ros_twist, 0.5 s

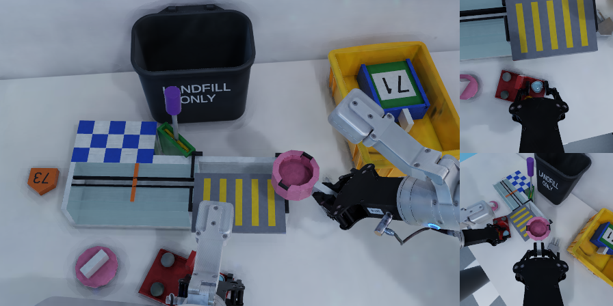R 487 -160 149, 43 52 -74, 77 -64 0, 10. L 414 -6 24, 54 -8 -84, -16 -99 0, 37. Camera 203 -19 744, 51 -2 -86, -4 -100 0

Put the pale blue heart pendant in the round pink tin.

right_twist: {linear: {x: 0.000, y: 0.000, z: 0.000}, angular: {x: 0.00, y: 0.00, z: 0.00}}
right_gripper: {position: 0.000}
left_twist: {linear: {x: 0.004, y: 0.025, z: -0.006}, angular: {x: 0.00, y: 0.00, z: 0.00}}
left_gripper: {position: 0.038}
